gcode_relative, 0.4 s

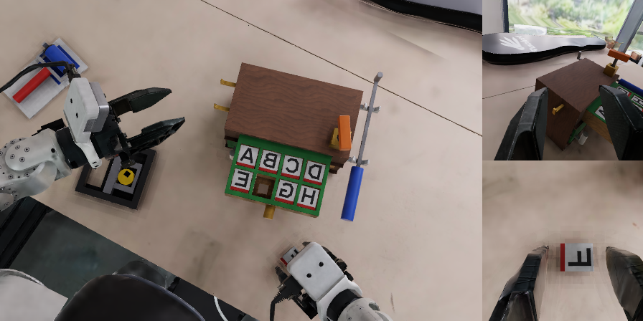R 195 -87 34, 22 67 -71, 95 -31 0, 47. L 266 143 191, 81 -57 -9, -54 -80 25, 39. Camera 146 -27 832, 17 10 -98, 50 -87 0

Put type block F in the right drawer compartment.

T1 G91 G1 X1.7 Y4.6 Z-10.3 A0.0 B0.0 C0.0 S47.5
T2 G91 G1 X0.0 Y0.0 Z0.0 A0.0 B0.0 C0.0 S40.1
